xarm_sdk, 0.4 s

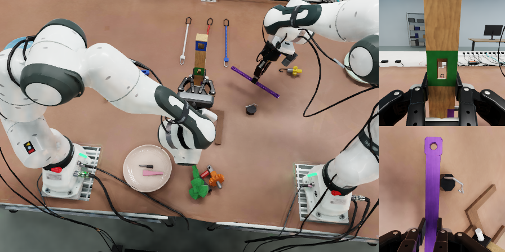R 409 -229 100, -46 30 -84, -69 47 55, 20. L 310 19 271, 100 -6 4, -6 -100 1, 37. Camera -283 21 1153, 39 2 -92, 8 -100 1
right.set_servo_cartesian([409.4, -229.3, 100.3, 146.7, -0.8, -123.7])
right.set_gripper_position(195)
left.set_servo_cartesian([310.2, 19.0, 271.0, 21.9, -87.7, 154.8])
left.set_gripper_position(359)

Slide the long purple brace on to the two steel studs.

right.set_servo_cartesian([406.0, -183.7, 114.0, 123.9, -10.1, -144.7])
right.set_gripper_position(0)
left.set_servo_cartesian([310.4, 19.1, 271.0, 22.7, -87.7, 154.1])
left.set_gripper_position(0)
